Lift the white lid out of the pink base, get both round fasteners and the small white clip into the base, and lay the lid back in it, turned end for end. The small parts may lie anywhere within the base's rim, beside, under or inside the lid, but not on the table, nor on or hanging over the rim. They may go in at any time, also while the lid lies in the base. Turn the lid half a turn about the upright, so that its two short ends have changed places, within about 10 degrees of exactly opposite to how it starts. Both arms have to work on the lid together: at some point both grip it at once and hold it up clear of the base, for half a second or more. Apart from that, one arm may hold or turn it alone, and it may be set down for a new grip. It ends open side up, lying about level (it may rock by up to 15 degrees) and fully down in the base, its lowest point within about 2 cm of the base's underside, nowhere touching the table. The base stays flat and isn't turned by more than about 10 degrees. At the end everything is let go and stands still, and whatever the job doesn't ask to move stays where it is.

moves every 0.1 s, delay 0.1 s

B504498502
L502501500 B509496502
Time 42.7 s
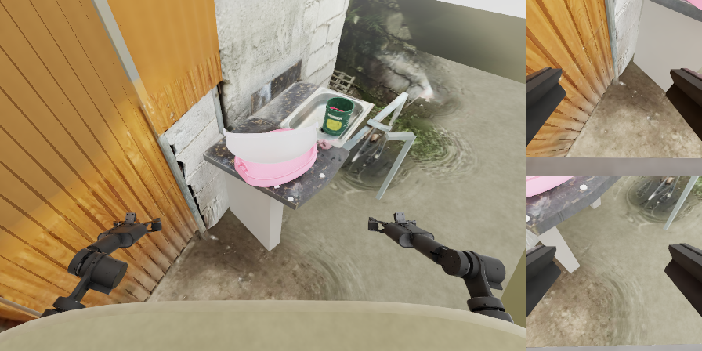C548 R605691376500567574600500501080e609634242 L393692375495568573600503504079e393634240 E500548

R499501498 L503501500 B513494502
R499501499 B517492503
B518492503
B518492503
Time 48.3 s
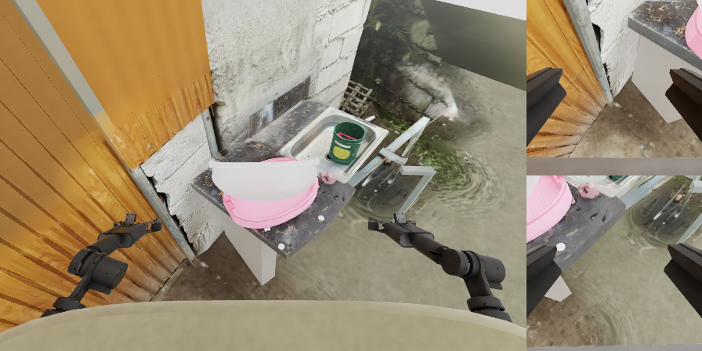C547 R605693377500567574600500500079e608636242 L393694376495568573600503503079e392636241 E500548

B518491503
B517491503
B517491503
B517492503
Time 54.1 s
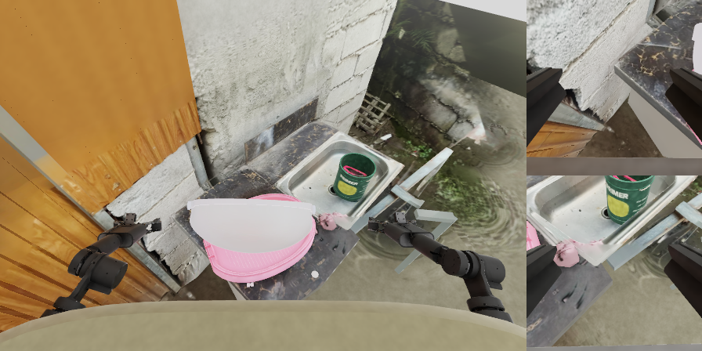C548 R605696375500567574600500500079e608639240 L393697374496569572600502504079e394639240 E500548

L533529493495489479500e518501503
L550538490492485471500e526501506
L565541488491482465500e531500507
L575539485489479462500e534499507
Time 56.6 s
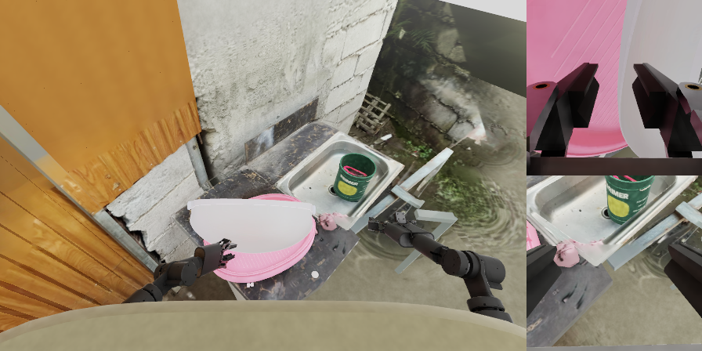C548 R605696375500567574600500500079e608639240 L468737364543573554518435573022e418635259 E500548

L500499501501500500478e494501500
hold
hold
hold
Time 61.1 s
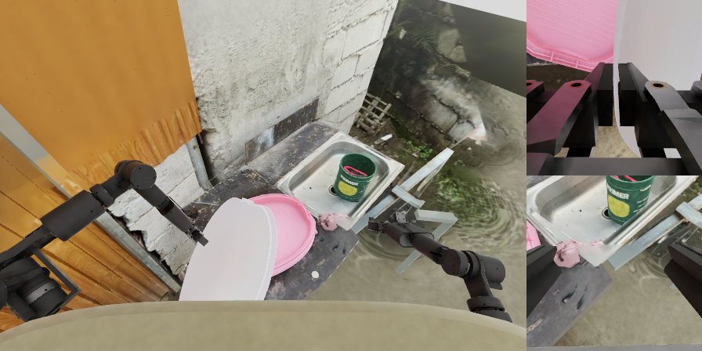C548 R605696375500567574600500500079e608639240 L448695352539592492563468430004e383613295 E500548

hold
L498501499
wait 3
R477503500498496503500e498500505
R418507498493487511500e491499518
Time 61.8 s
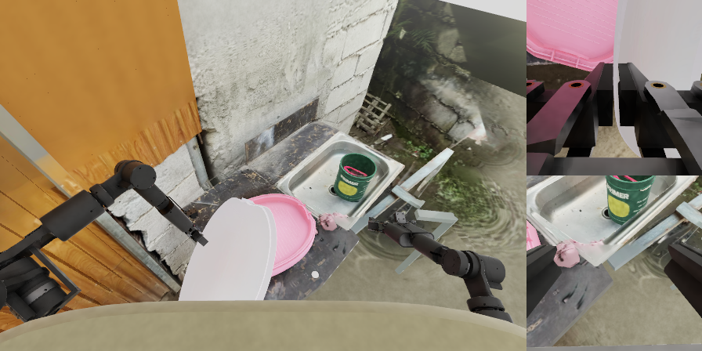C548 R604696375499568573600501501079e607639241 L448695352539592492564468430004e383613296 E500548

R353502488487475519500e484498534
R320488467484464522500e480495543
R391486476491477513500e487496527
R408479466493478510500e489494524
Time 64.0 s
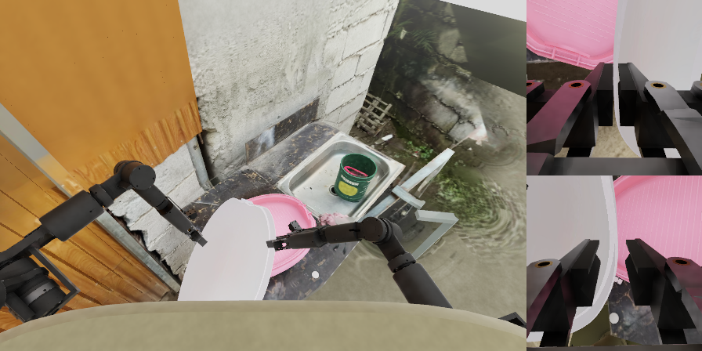C548 R506693350435571526570542558014e592634263 L447696352538592492564468430004e383613295 E500548

R500500500500500500494
R500500500500500500494
R500500500500500500494
R501497498500502500494 L502497501500501500496
R503495496500504500494 L504495503500503500496
R505493493500506500494 L506492504500505500496
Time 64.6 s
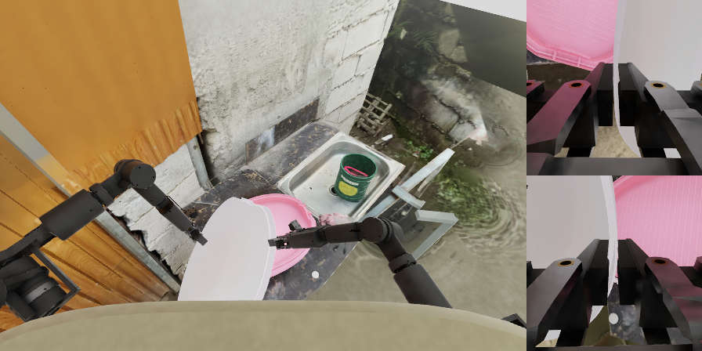C548 R506692350436571528571542557007e592635262 L448695353538592492563468429004e383612296 E500548

R506490491500507500494 L508489505500507500496
R506489489500507500494 L509488506500508500496
R506489489500507500494 L510487505500508500496
R504491491500506500494 L508489504500506500496
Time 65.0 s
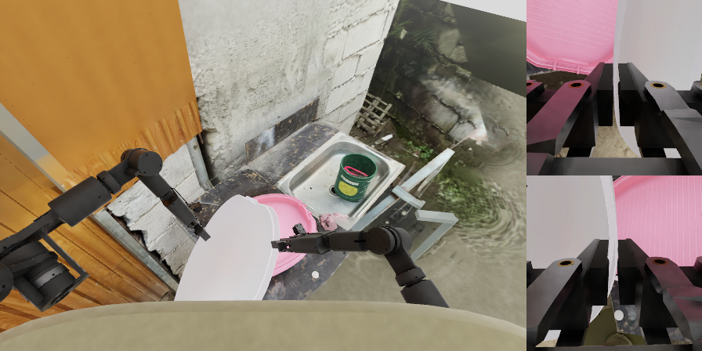C548 R509688346439571534576542549007e593637254 L451690355537592488555468423004e387608301 E500548

R503494494500504500494 L506493503500504500496
R502497496 L504496501
L501499500
hold
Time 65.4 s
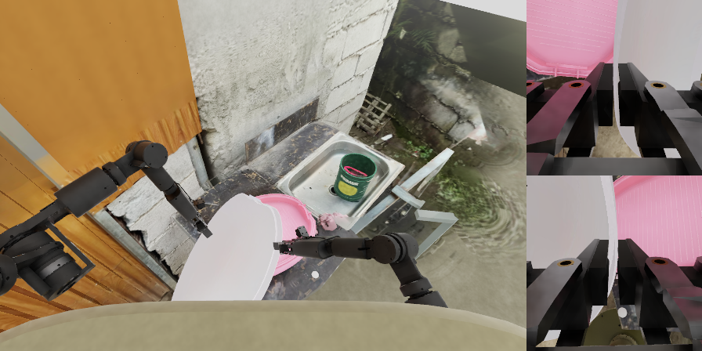C548 R510685344441571537579542545007e592638250 L452688356536592486551468420004e390605304 E500548

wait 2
L501500500500500500526
L501500500500500500526
L500500500500500500523
L499500500500500500506
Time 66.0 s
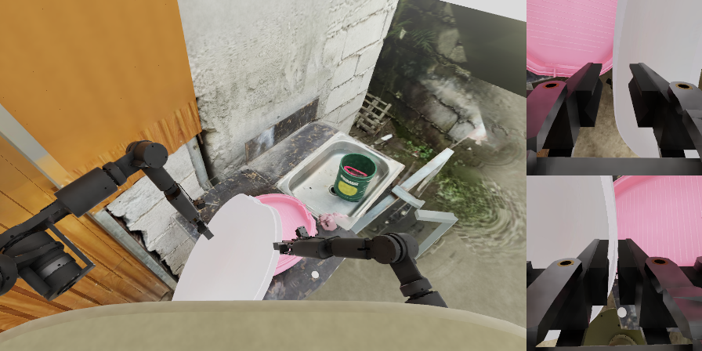C548 R510685344441571537579541546007e592638250 L453688355536592486551468420026e390605304 E500548

hold
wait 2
L496491502500500500510
L493481503500500500510
L487468505500500500512
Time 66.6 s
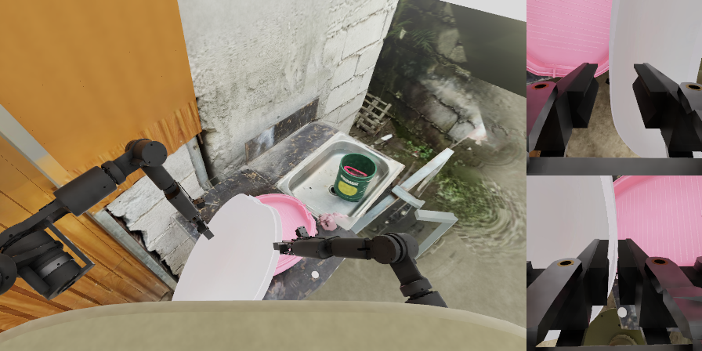C548 R510685344441571537579542546007e592638250 L452685356536592486551468420033e389604305 E500548

L482457507500500500507
L481454508500500500505
L481454508
L489473505
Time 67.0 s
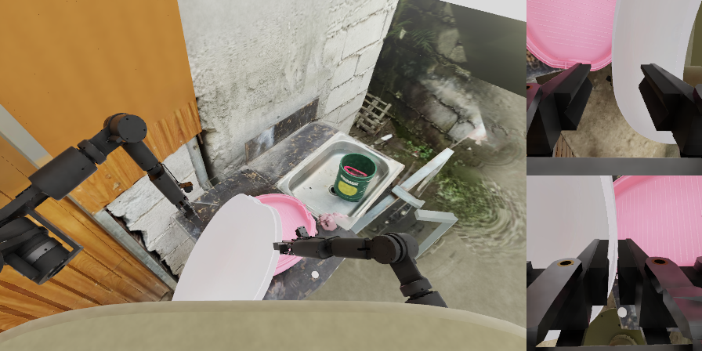C548 R510685344441571537579542546007e592638250 L445668358536592486551467420041e384598308 E500548

L497493502
hold
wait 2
R500502506499503501494e496500501
R502508523495512507494e488499501
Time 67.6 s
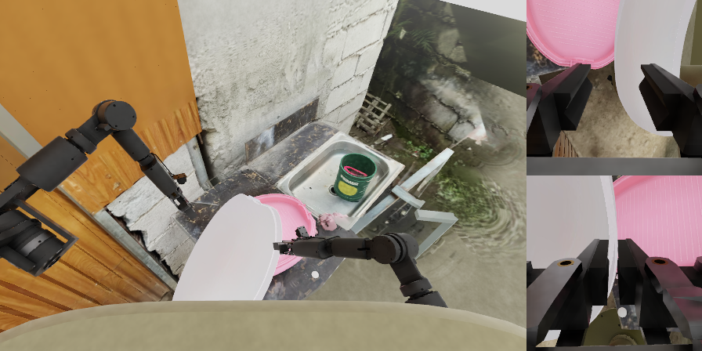C548 R510685344441571538579542545007e591638250 L443663360536592486551468420041e383595309 E500548

R507517540491523513494e478498501
R515529548488532517494e472497500
R523540548485537520494e467495501
R529552537482540521494e465493502
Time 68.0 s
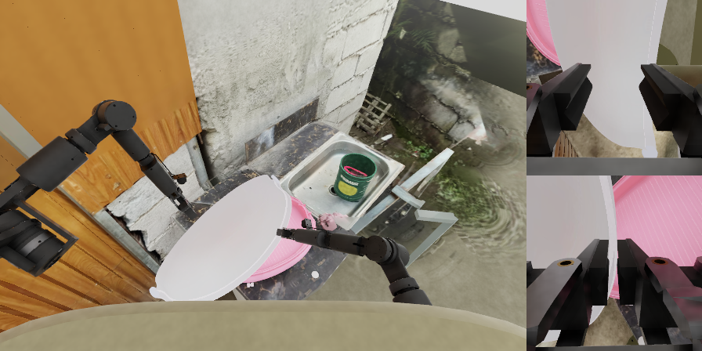C548 R515695362443566550578562506007e582637250 L443663360536592486551468420041e383595309 E500548

R530559520481540520494e466492501
R526560503482535515494e472492501
R517550492485528511494e478493501
R509531491491517507494e486495500
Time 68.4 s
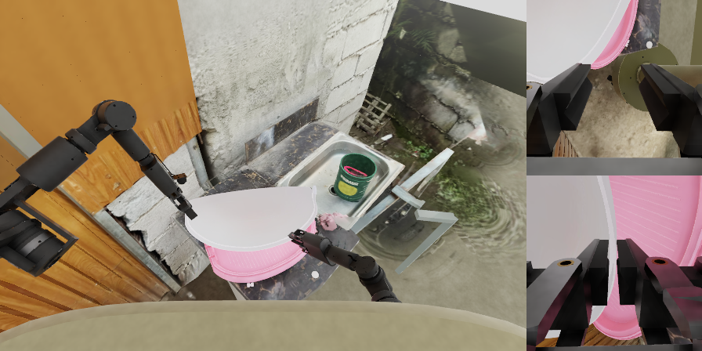C548 R526720368457568560547573451007e570634251 L443663360536592486551468420041e383595309 E500548

R502512495497506503494e494498500
R500502499
hold
hold
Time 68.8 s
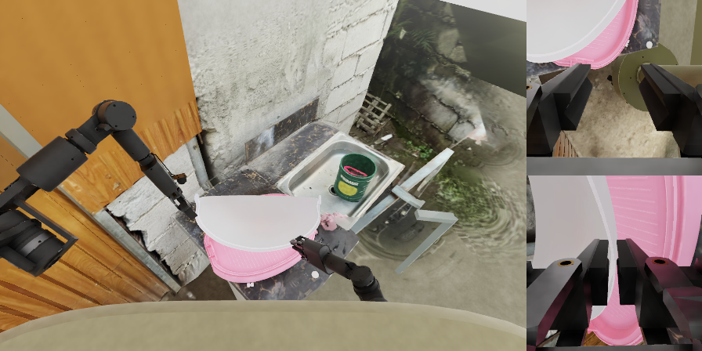C548 R528725365460569560539572443007e567633251 L443663360536592486551468420041e383595309 E500548

hold
R500506499500499502494
R501512499501499503494
R502514498501499504494
R502511499501499504494e521504508
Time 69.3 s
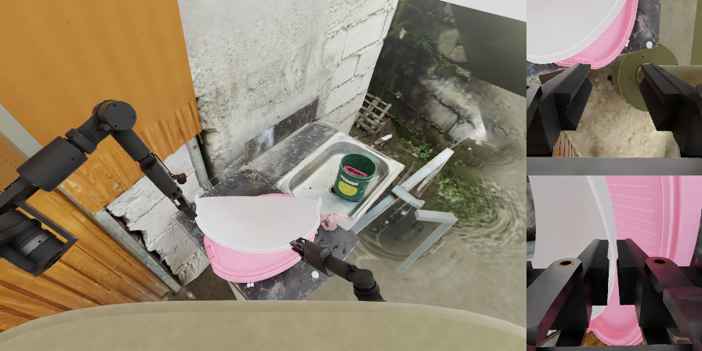C548 R527728365457567560537574444007e571634252 L443663360536592486551468420041e383595309 E500548

R501508500e515502507
R501508500
R501504500499501500524
R500500501499501500524
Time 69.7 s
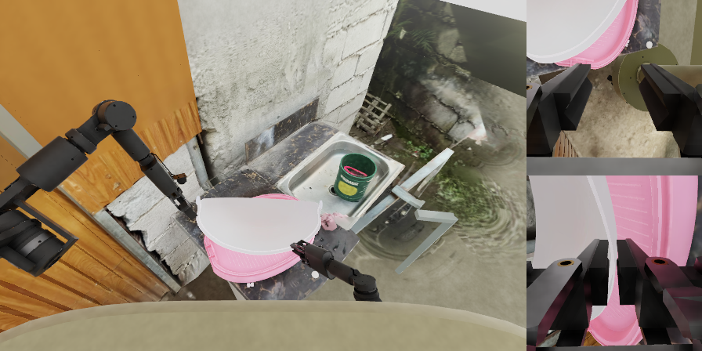C548 R528732365455566561535575444008e576635255 L443663360536592486551468420041e383595309 E500548

R500500500501499499521
R500500500501499500505
hold
hold
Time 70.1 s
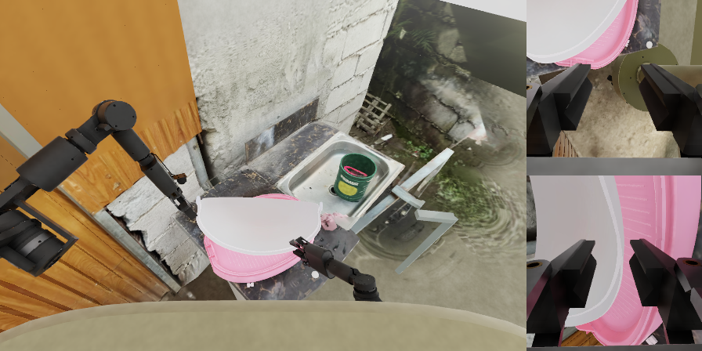C548 R528731366455565561535576445029e576635255 L443663360536592486551468420041e383595309 E500548

hold
R504494493500500500510
R508487488500500500510
R516478478500499499512
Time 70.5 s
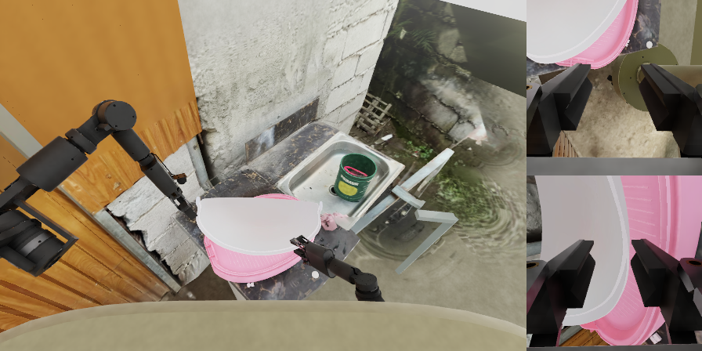C548 R529729365455565562534576445034e577635251 L443663360536592486551468420041e383595309 E500548

R520473468500499499507
R522470468500499498505
R522471466e513501456
R512483480e512501475
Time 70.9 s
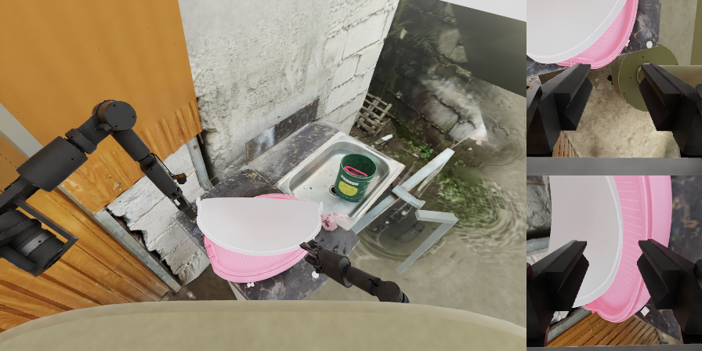C548 R538716353456565561534575444042e579637234 L443663360536592486551468420041e383595309 E500548

R503498493
hold
hold
hold
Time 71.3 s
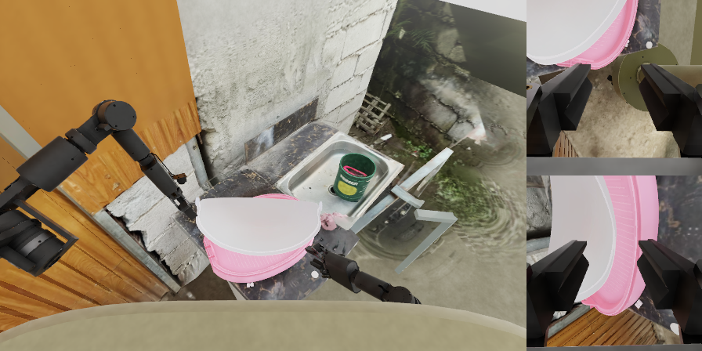C548 R540715349456566561535575444042e582637229 L443663360536592486551468420041e382595308 E500548

hold
B501500506
B501501511
B501502516
B501503519
B500503520
B500503521
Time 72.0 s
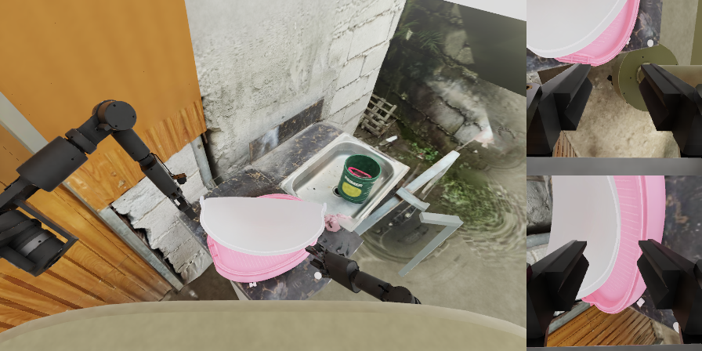C548 R539714350456566561536575444042e582637229 L442663359537592486551468420041e382595308 E500548

B500503521
B500504521
B500504521
B499504521
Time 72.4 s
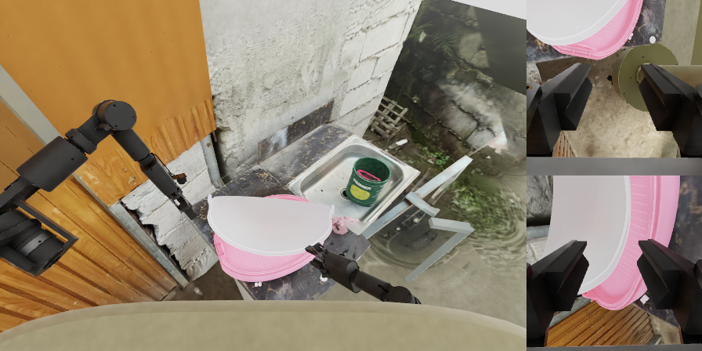C548 R541715348456566561535575444042e583638227 L444664358536592486551468420041e383596307 E500548

B499504521
B499504521
B499504521
B499504521
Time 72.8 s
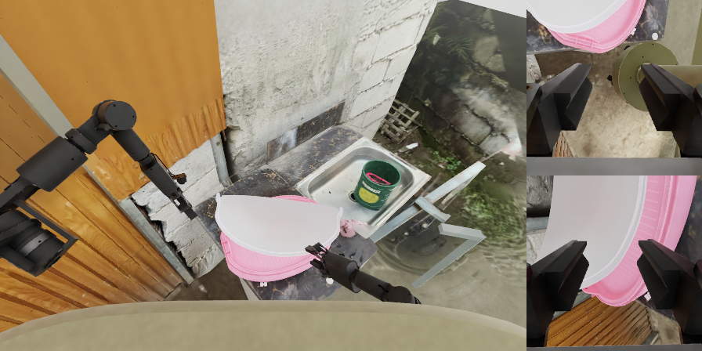C548 R540714346457566561535575443042e580637225 L443662358536592486550468419041e382594308 E500548

B499504521
B499504521
B499504521
B499504521
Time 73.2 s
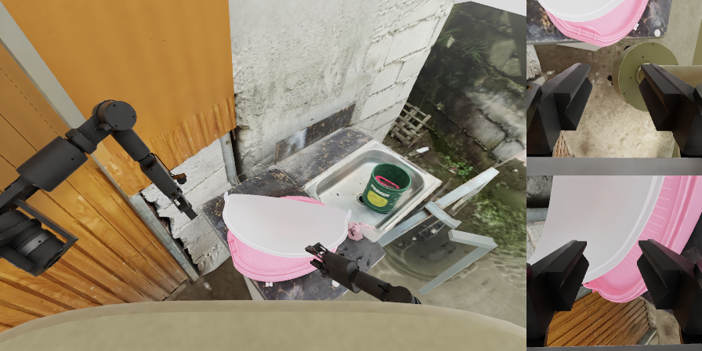C548 R540714346457566561535575443042e580637225 L443662358536592486550468419041e382594308 E500548

B498504521
B498504521
B499504521
B499504521
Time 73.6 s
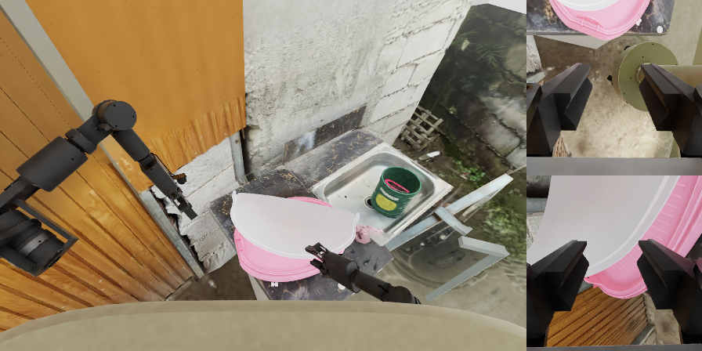C549 R540715345456566561535575444042e581638224 L443664355536592486551468420041e382596305 E500548

B499504521
B499504521
B499504520
B499504520
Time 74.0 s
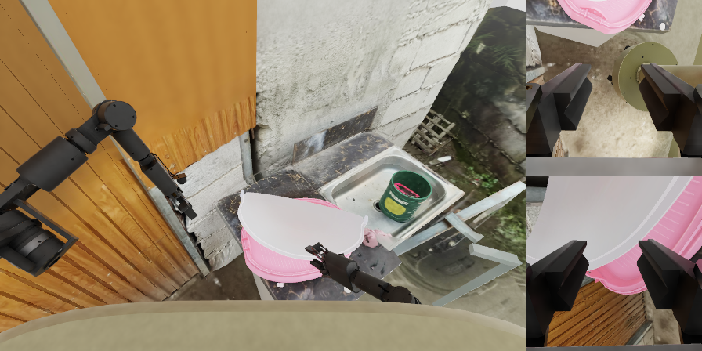C549 R543716346455566560536575444042e586639226 L446665355537592487552468421041e386596304 E500548

B499504521
B499504521
B499504521
B499504521
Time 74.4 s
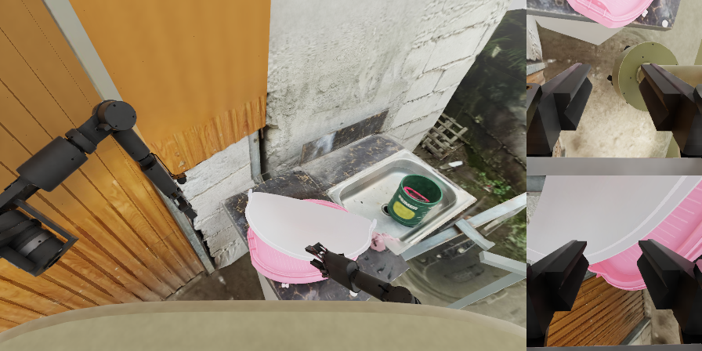C548 R541713346455566560536575444042e585636226 L444662355537592487552468421041e384593304 E500548

B499504521
B499504521
B499504521
B499504521
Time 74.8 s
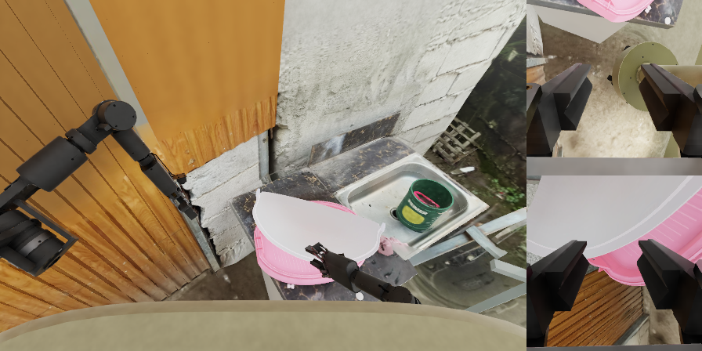C548 R542713346456566560536575444042e585636225 L445662356537592487551468420041e385593304 E500548

B499504521
B499504521
B499504521
B499504521
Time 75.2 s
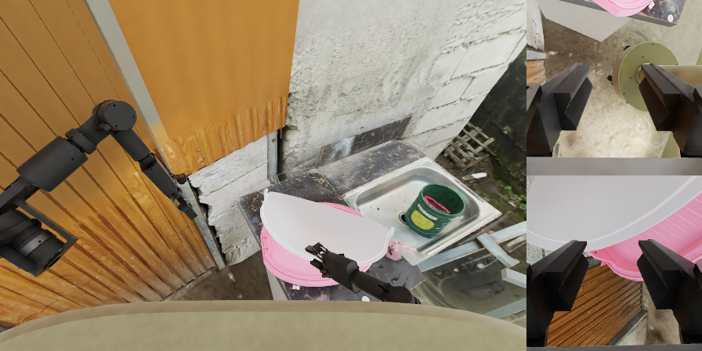C548 R540715347456566561535575444042e581638226 L443664358536592486550468420041e382595307 E500548

B499504521
B499504521
B499504521
B499504521
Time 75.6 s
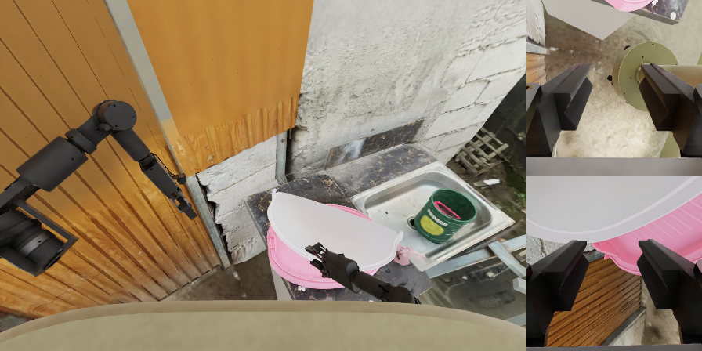C548 R541715347456566561536575444042e583638227 L444663357536592486551468420041e383595306 E500548

B499504521
B499504521
B499504521
B499504520
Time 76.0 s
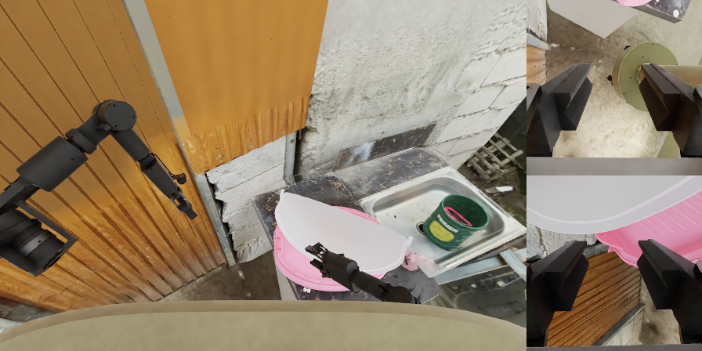C548 R542718352456566560536575444042e585641232 L445666362537592487551468420041e385598310 E500548

B499504521
B499504521
B499504521
B499505521
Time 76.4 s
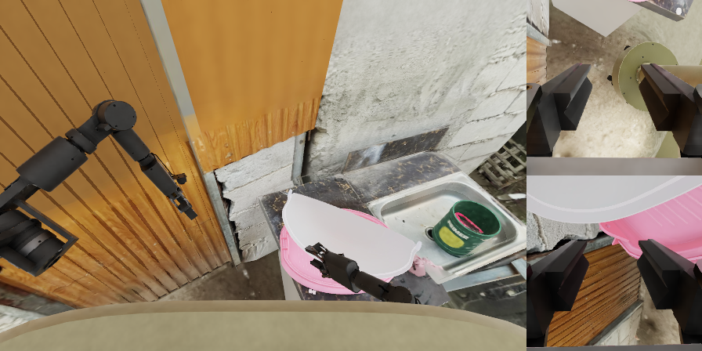C548 R542718352456566560536575444042e585641232 L445666362537592487551468420041e385598310 E500548

B499505521
B499505521
B499504521
B499504521
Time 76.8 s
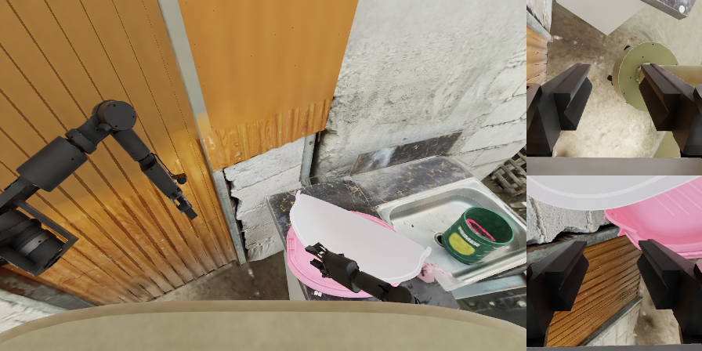C548 R542711351456566560536575444042e584634231 L445660361537592487551468420041e385592310 E500548

B499504521
B499504520
B500503515
B500502509
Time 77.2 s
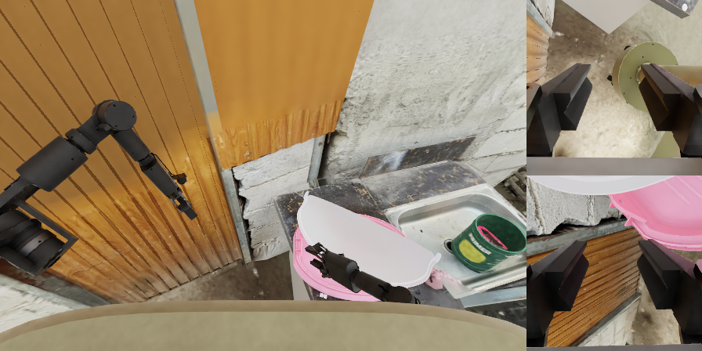C548 R539715346457566561535575444042e581638225 L443664357536592486550468420041e382596307 E500548

hold
hold
hold
hold
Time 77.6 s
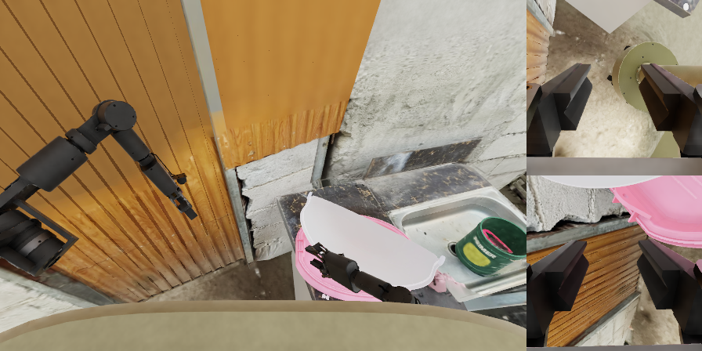C548 R540715346457566561535575444042e582638224 L443664357536592486550468420041e382596307 E500548

hold
R505508490499496497500e508501497
R520527465496485487500e525503493
R543546438492475477500e541503490
R564553423489471472500e549501488
R568545428488474475500e545498491
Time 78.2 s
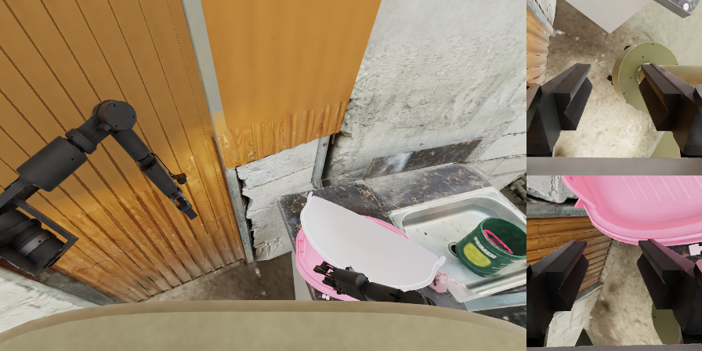C548 R552728328460580544564559451042e592639222 L443664357536592486550468420041e382596307 E500548

R553528451491483483500e531498495
R522510481496494493500e512499498
R504501496
hold
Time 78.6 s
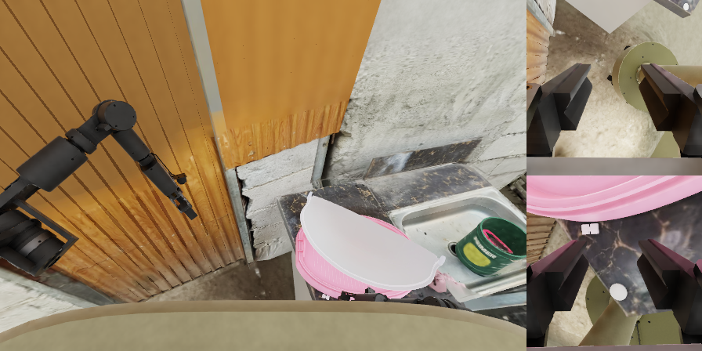C548 R569738311470591528584539462042e604638220 L443664357536592486550468420041e382596307 E500548

hold
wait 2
R527514491497494494500e512500508
R592537472488481479500e538498526
R647539461480475470500e556492539
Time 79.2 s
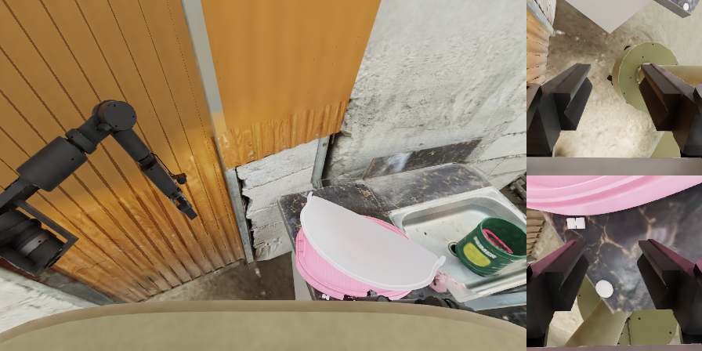C548 R578743306476595520590530468042e607638222 L443664357536592486550468420041e382596307 E500548

R629518471483482476500e546490533
R562502490493493489500e521494515
R511500499
hold
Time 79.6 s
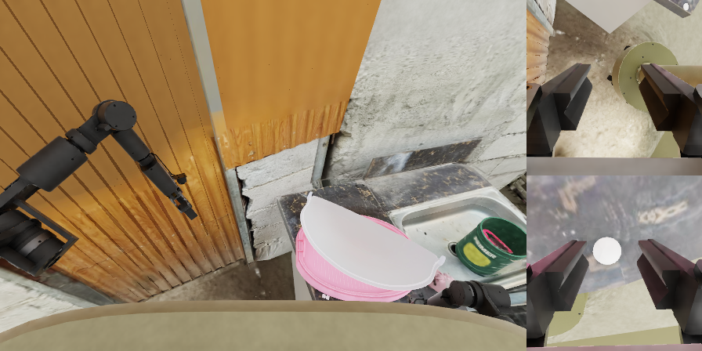C548 R619750297500600500599500485042e622636232 L443664357536592486550468420041e382596307 E500548

hold
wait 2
R500501500500500500495
R500503499500500500495
R499504499
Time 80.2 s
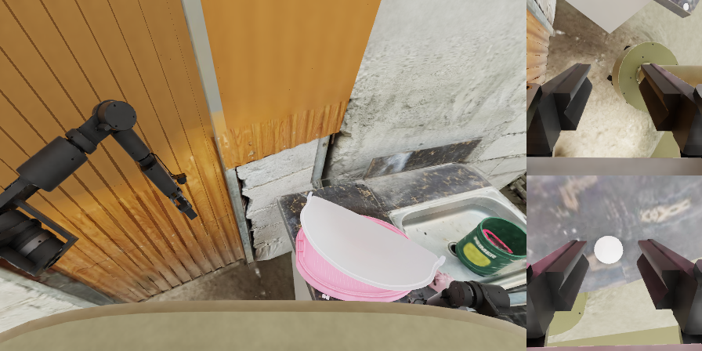C548 R619751297500600500599500485037e622636232 L443664357536592486550468420041e382596307 E500548

R499504499
R499503500
R500503500
R500503500
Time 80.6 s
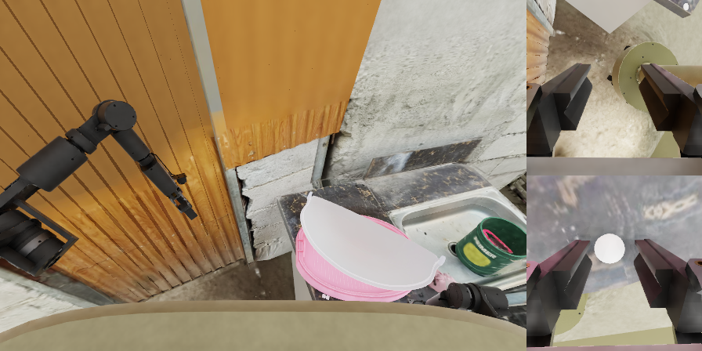C548 R618752296500600500599500485037e622636233 L443664357536592486550468420041e382596307 E500548

R499504499
R499504499
R499503500
R500503500
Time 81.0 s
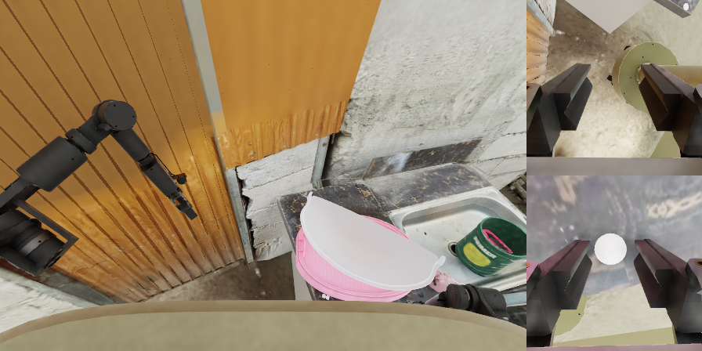C548 R618754296500600500599500485037e621636233 L443664357536592486550468420041e382596307 E500548

R500503499
R499502499
hold
hold
